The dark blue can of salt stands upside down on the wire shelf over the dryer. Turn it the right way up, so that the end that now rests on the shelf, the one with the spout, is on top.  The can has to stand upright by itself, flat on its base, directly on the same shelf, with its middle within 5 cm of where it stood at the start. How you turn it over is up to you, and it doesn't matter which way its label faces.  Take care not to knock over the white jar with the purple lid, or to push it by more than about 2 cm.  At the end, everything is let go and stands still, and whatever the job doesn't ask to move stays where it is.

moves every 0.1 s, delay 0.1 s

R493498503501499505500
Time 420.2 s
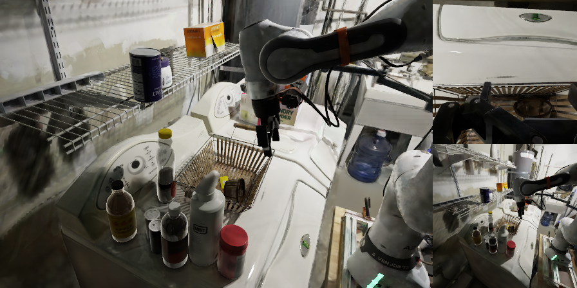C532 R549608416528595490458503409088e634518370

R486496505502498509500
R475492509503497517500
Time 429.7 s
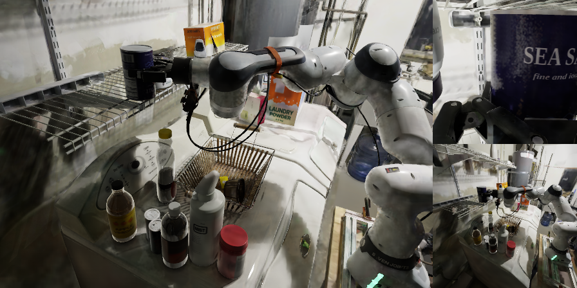C532 R442558438400502504496498400086e607556437

R497482498
R498483499
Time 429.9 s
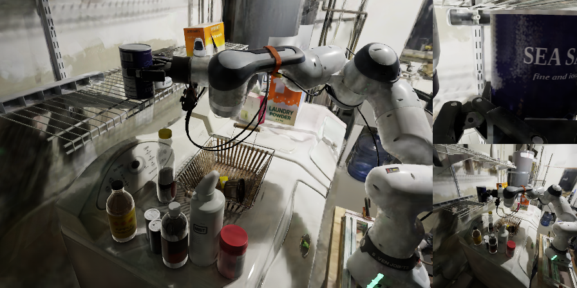C532 R442557438400502503497498400086e607556437

R498483498
R498485498
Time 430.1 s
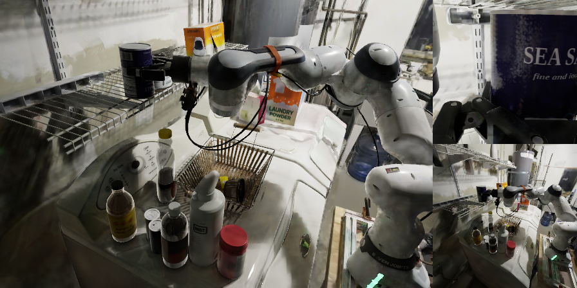C532 R442556438400501503497498400086e606555436

R499489498
R499494499
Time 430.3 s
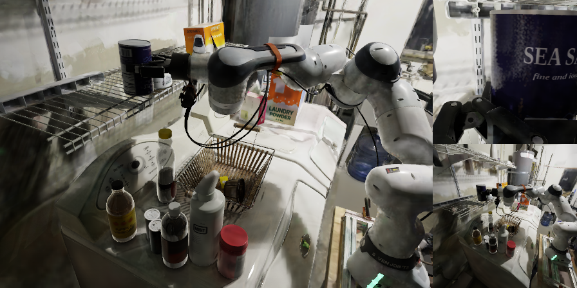C532 R441553438400500503497499400086e606555436

hold
hold
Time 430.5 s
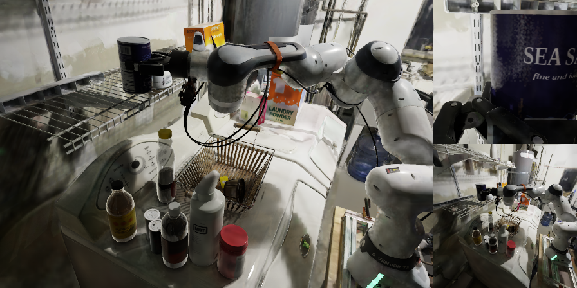C532 R441552437400500503497500400086e606554435

R500503501
R500503501
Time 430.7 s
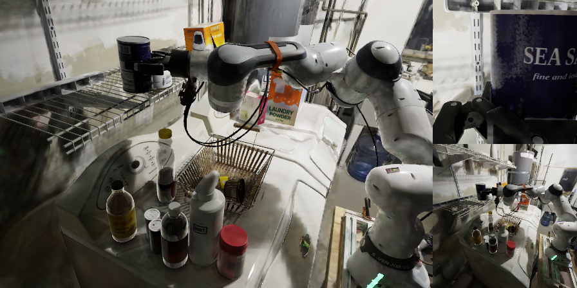C532 R441552437400500503497500400086e606554435

R500503501
R500503501
R500503501
R500502501
hold
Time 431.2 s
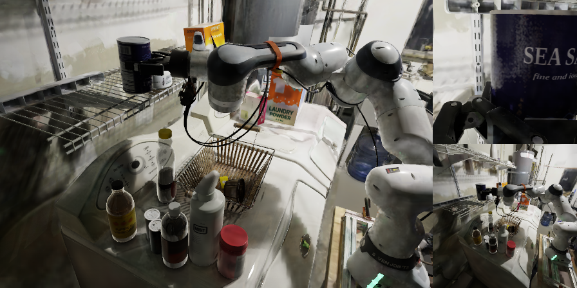C532 R441553438400500504496500400086e606554435

hold
hold
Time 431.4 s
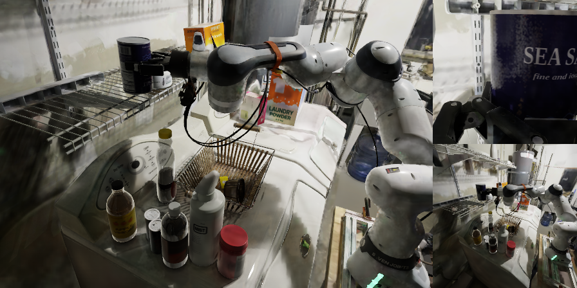C532 R441553438400500504496500400086e606554435

hold
R500500499487500500490
R500500499474500501490
R500498499454500502490
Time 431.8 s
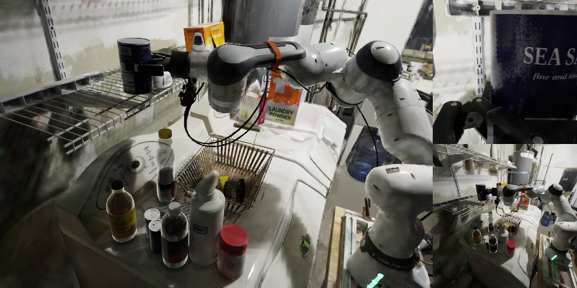C532 R441554438400501504496495400086e606554435

R500495498439500504490
R500493499428500505490
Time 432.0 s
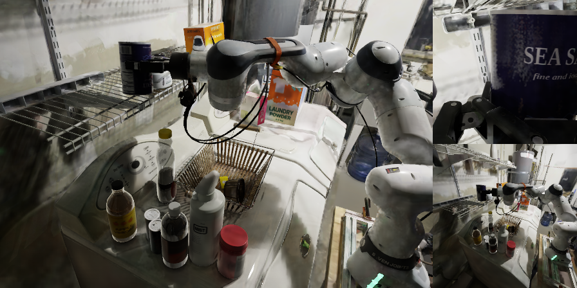C532 R441555438400503504495474404086e606554436

R500493500421501506490
R500494502418502506490
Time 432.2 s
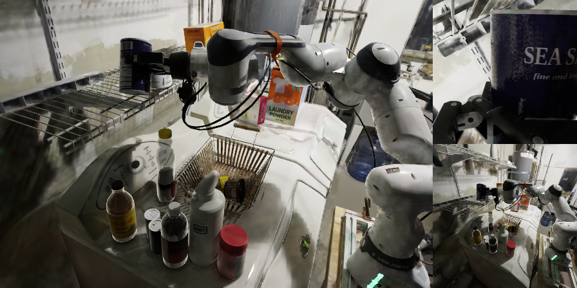C532 R441555437400504503495443418086e606557437

R499495503416502506490e487540518
R499496504415502506490e486542516
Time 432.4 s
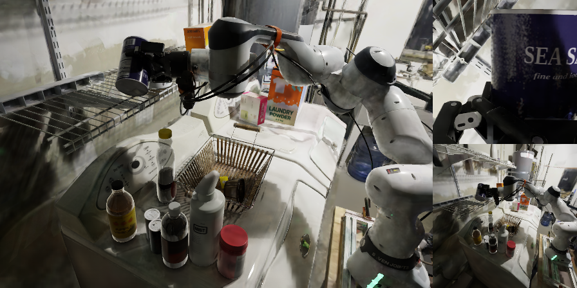C532 R442554437400504503495415447086e605560439

R499497504415502506490
R500497504415502506490
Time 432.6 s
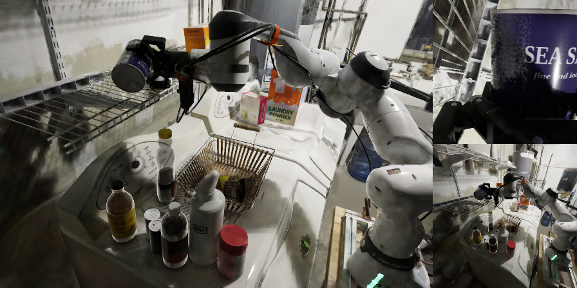C532 R441554437400503503497400496086e603566441

R499496503415502506490e488533509
R500497503414501505490
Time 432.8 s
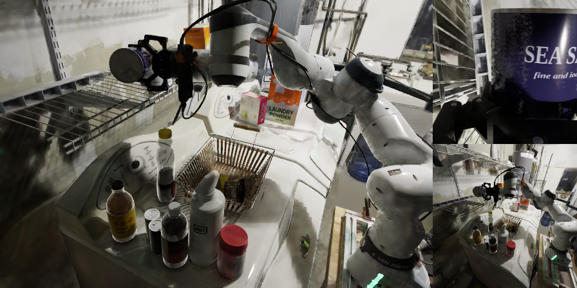C532 R441554437400502503498403526086e601569442

R501497502414501504490
R502494501419501504490e498509502
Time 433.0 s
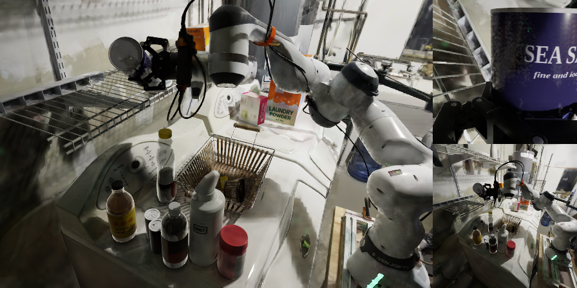C532 R441555437400502502500429570086e600573443

R502493501426501504490
R502496499440501503490
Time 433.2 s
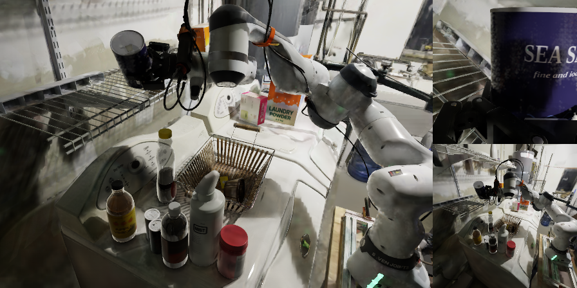C532 R441555438400502502501452588086e600573443

R501498499452501503490e498506501
R500509498469501502490
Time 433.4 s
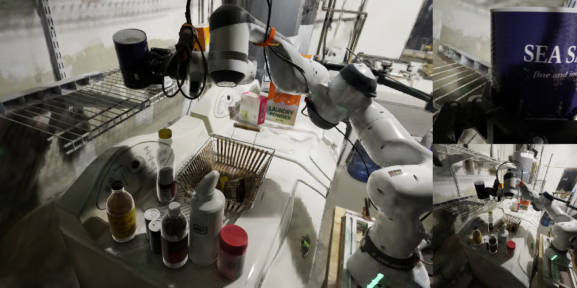C532 R441556437400502502502484599086e600574443

R499516498482501502490
R499518497490501502490
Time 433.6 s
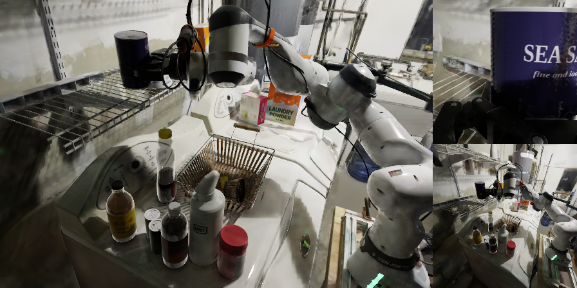C532 R440557438400502503502494600086e599575443

R500519495494501502490
R501516495495501502490
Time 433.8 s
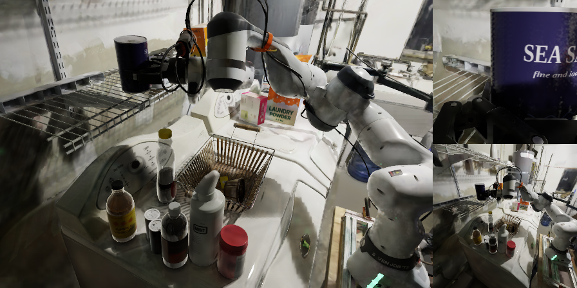C532 R439560438400502503503496600086e599576444

R503512495496500502490
R504508495497500502490
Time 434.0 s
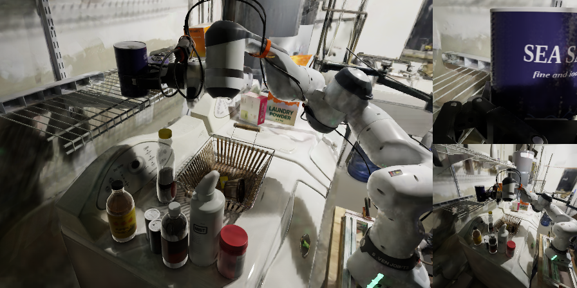C532 R439564438400502503503497600086e599577444

R505506496497500502490
R505503497497500502490
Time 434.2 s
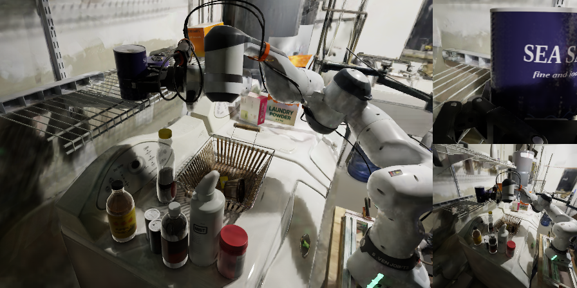C532 R438566437400502503502497600086e599578444

R505503497497501503490e506502503
R506504497497501503490e506501503
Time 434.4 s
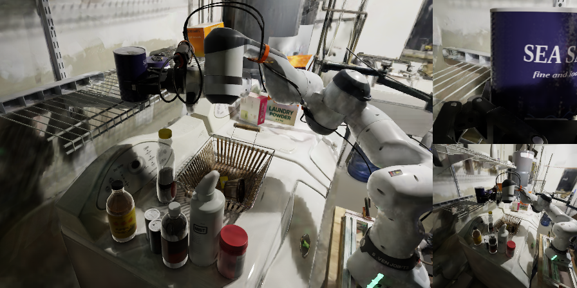C532 R438567438400502503503498600086e599579445

R506504496497500502490
R507503495
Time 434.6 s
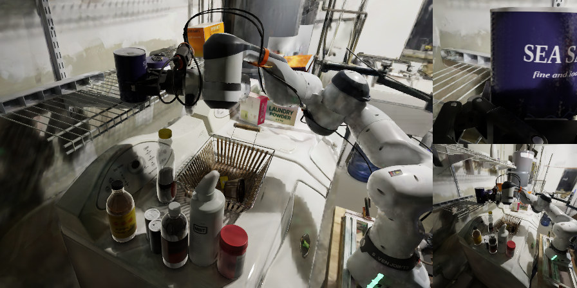C532 R438567438400501503503498600086e598579445

R508501495
R508501495
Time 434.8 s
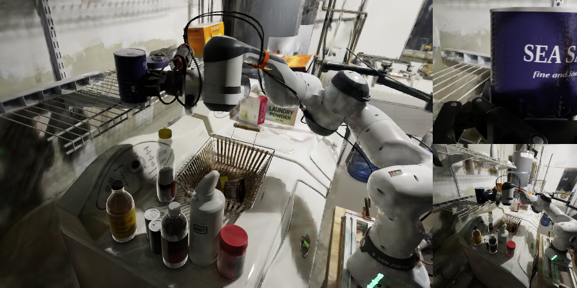C532 R438568438400500503503499600086e599580445

R508501495
R507501495
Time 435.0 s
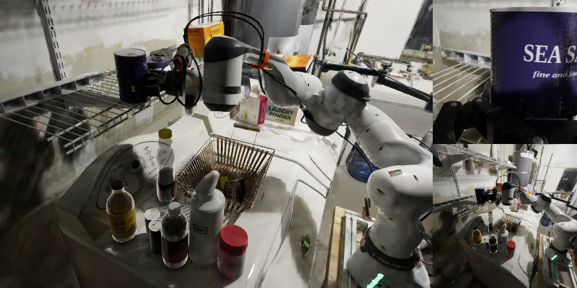C532 R438568438400500503503499600086e599580445

R507501496
R506501496
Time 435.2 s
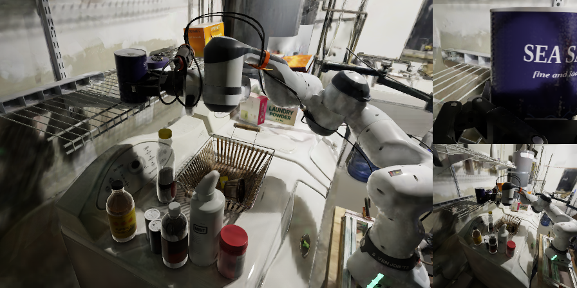C532 R439567437400500503503499600086e599580445

R505501497
R503501498
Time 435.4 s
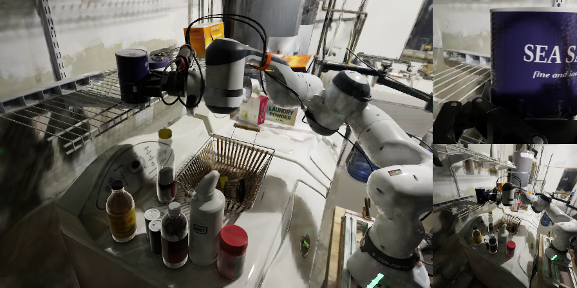C532 R440567437400500502502499600086e600579445

hold
hold
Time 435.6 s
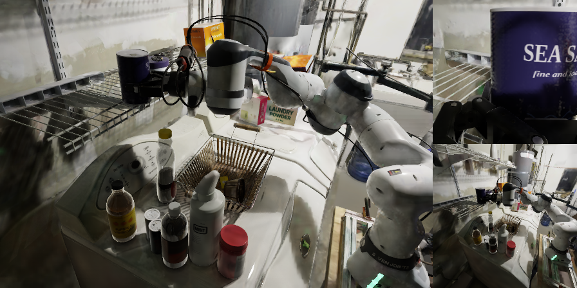C532 R440568436400500502502500600086e601579445

hold
R499501502
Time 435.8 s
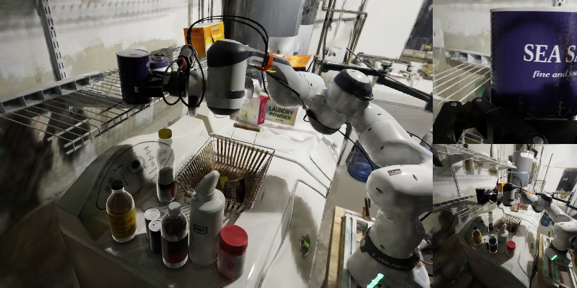C532 R440568436400500502502500600086e601579445

R499501501
hold
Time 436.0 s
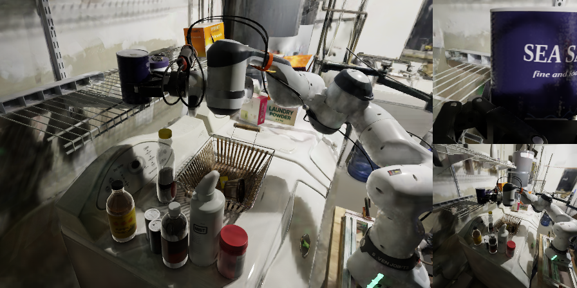C532 R440568436400500502502500600086e601579445

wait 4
R499501501500501500514
hold
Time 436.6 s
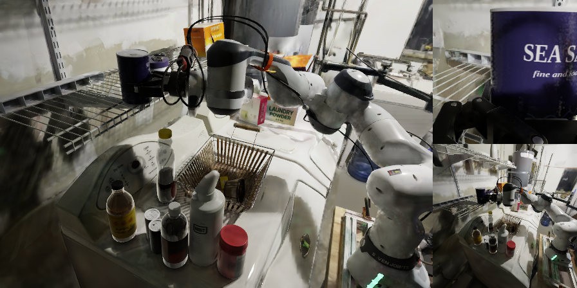C532 R440568436400500502502500600086e601579445

hold
hold
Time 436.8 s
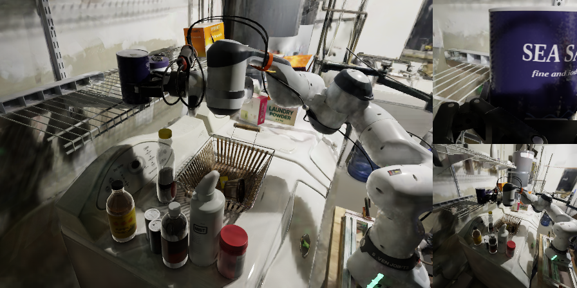C532 R440568437400500503503500600089e601579445

hold
hold
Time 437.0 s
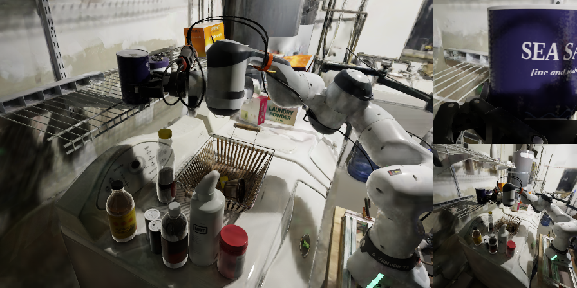C532 R440568437400501503503500600089e601579445

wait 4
R503499500
R506499499
R511499498
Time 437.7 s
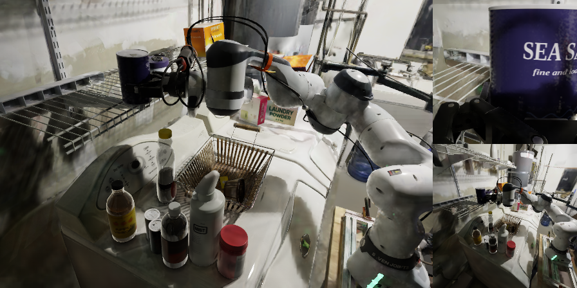C532 R440568437400501504504500600089e600579445

R515499497
R521499496
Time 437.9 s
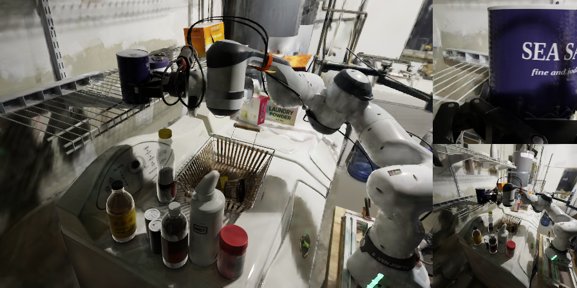C532 R441568437400500504504500600089e601579445

R527500497
R538501496500498499500
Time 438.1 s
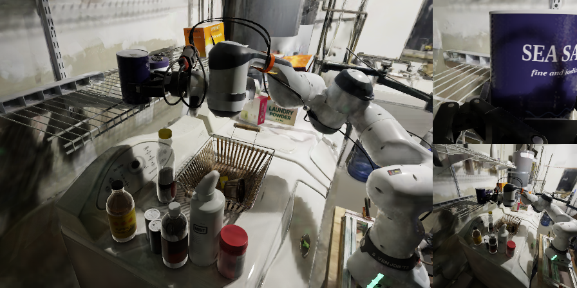C532 R443567437400499504504500600089e603578446

R547502496500497499500
R551499494501495498500
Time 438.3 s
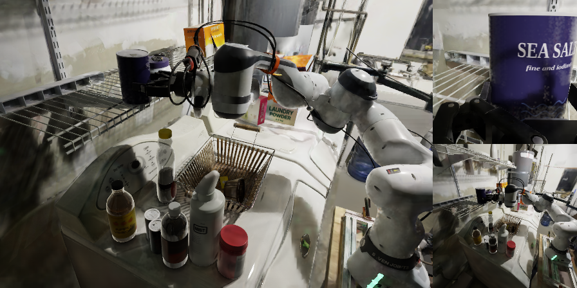C532 R447567437400499504504501600089e607578447

R549495493501495499500e556482505
R543494490500494499500
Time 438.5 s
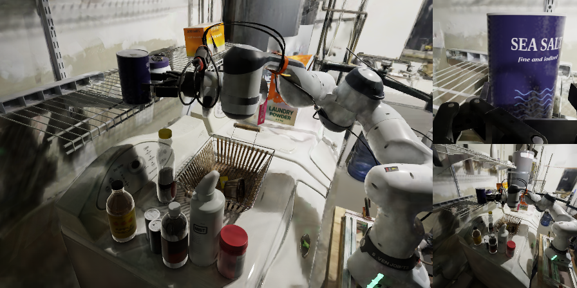C532 R452567438400499503503500600089e612577448

R534496488500494498500
R532491487500494498500
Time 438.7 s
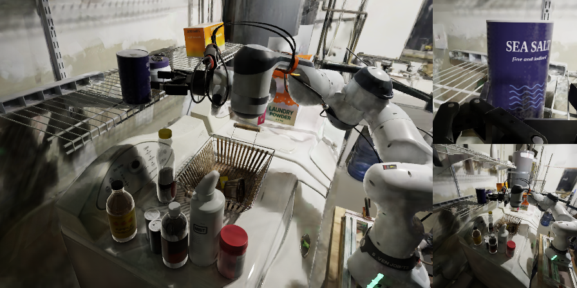C532 R459565438400498502502500600089e619576449

R532484487500494498500
R526487489500494498500
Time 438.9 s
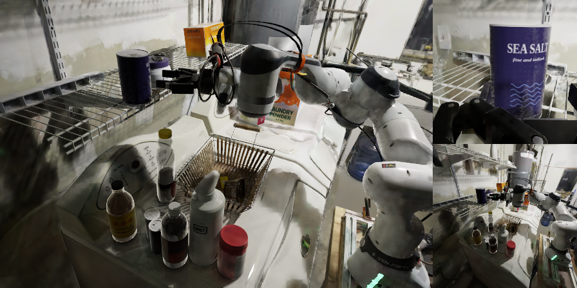C532 R462563437400497500500500600089e623574449

R519495490500495497500
R512503491500496496500
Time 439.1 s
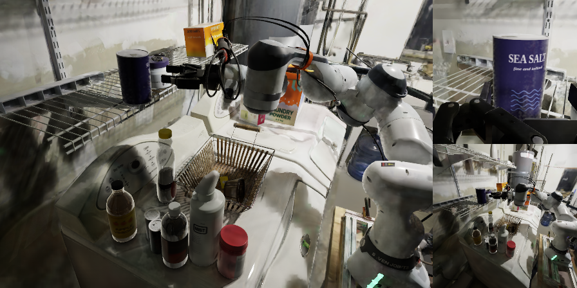C532 R464560437400497499499500600089e626573449

R507507490500497496500
R505506490499497497500
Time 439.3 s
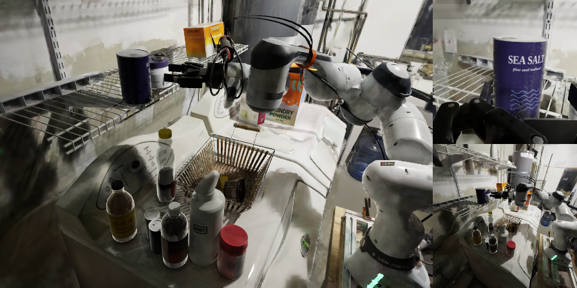C532 R465560437400497498498499600089e628572448

R505506491499498497500
R505504494499498498500
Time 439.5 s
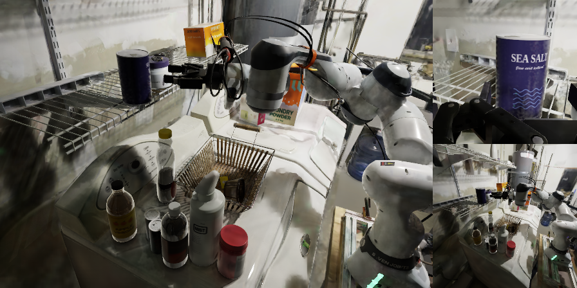C532 R465560436400498497497500600089e628571448

R505502497
R504500499
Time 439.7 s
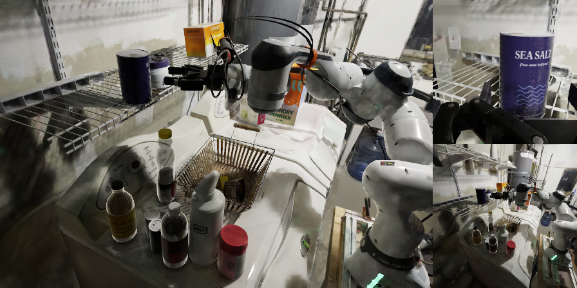C532 R466561435400500496496500600089e629570448

R502499500
hold
